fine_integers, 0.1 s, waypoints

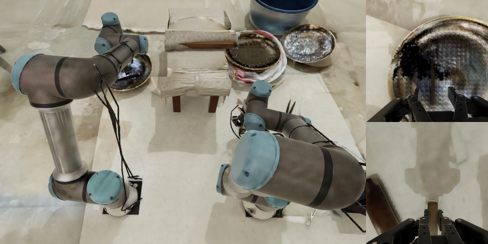R 333 -260 48, -1 0 -100, 11 99 0, 20. L 678 364 90, -1 0 -100, 93 38 0, 59. Camera -175 19 986, 50 2 -87, 2 -100 -1
33307,-26028,4803,-1736,-31294,28,2043,67811,36359,9037,-17513,-26006,25,5920

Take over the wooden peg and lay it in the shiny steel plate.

33307,-26028,5003,-1770,-31358,39,0,67816,36159,9237,-17506,-26009,10,5878
